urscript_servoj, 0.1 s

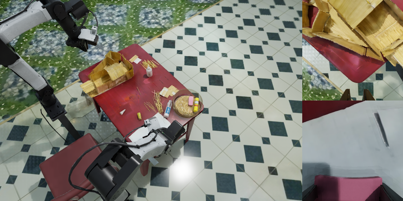R joints 7 91 44 -29 -30 -62, 278 -192 30, 15 52 -84, 96 -29 -1, 55. L joints -1 82 88 -84 3 48, 271 296 232, 22 -6 -97, -75 -65 -12, 12. Camera 46 -456 909, 34 41 -84, 77 -64 0
servoj([0.1206, 1.5957, 0.7716, -0.4990, -0.5231, -1.0813]) # right
rq_move(112) # right
servoj([-0.0165, 1.4279, 1.5427, -1.4655, 0.0591, 0.8415]) # left
rq_move(225) # left

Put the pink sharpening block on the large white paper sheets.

servoj([0.1219, 1.6358, 0.7656, -0.4496, -0.5197, -1.0780]) # right
rq_move(139) # right
rq_move(227) # left
